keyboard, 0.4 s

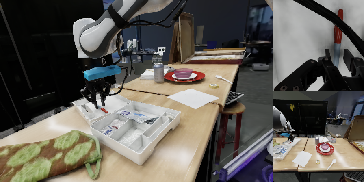R -192 262 578, -1 100 0, -79 -1 -61, 30. Camera 286, -4 35 94, 99 10 0

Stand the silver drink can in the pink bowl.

> d21 r52 w22 z40
